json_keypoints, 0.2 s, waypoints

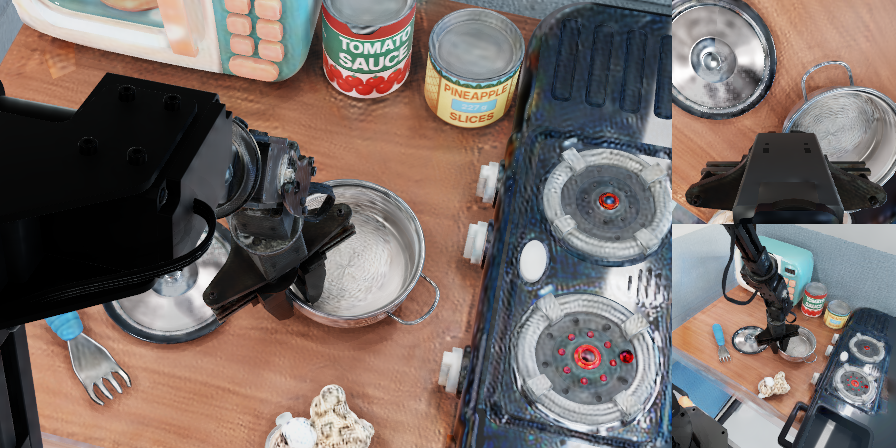R 289 6 33, 11 -6 -99, 78 -62 12, 9. Camera 5 -116 660, 47 15 -87, 31 -95 0
{"arm": {"points": [276.1, 13.3, 152.5, 277.3, 15.2, 31.6, 300.2, -2.9, 35.2]}}

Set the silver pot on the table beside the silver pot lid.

{"arm": {"points": [274.8, 11.6, 143.9, 278.1, 10.4, 23.5, 293.6, -2.0, 25.7]}}
